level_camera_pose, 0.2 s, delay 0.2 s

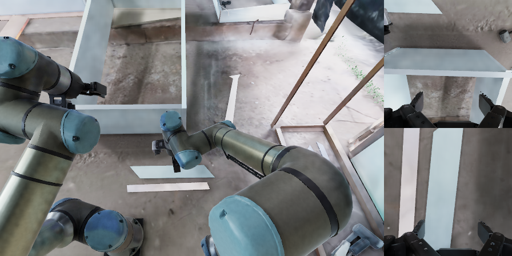R -69 867 399, 0 100 -1, -10 1 99, 85. L -339 509 472, -1 86 50, -100 0 -3, 88. Camera 936, 0 83 56, 100 0 0
R483717350500600499490501599085 L415627368499586550400500497088

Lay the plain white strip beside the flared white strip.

R510716364500600499456501590085
